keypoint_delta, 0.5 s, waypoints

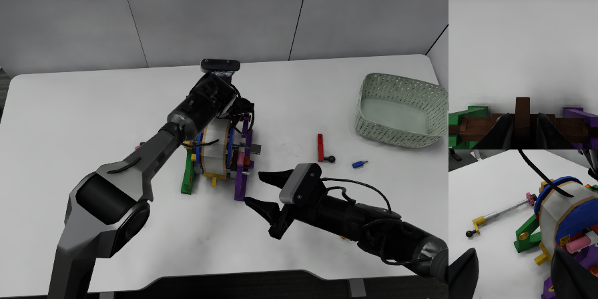R 51 658 232, -82 36 44, 51 11 85, 51. L -18 736 459, 4 90 44, 99 2 -13, 16. Camera 861, -2 90 43, 100 2 0

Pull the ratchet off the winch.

R422553452500493499492495493 L437432457501495506511497506
